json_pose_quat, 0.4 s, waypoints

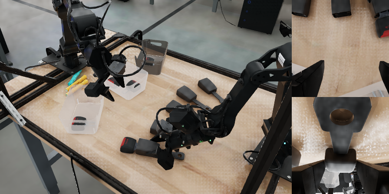R -192 -124 24, -28 74 -61, -92 -39 -5, 50. L -160 39 162, 21 -33 -92, -98 -13 -17, 61. Camera -647 -421 705, 62 44 -65, 58 -82 0
{"right": {"position": [-0.192, -0.124, 0.024], "rotation": [0.261, -0.754, 0.486, 0.357], "gripper": 0.050}, "left": {"position": [-0.160, 0.039, 0.162], "rotation": [0.055, 0.727, -0.657, 0.192], "gripper": 0.061}}

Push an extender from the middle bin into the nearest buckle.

{"right": {"position": [-0.192, -0.123, 0.023], "gripper": 0.060}, "left": {"position": [-0.160, 0.040, 0.162]}}
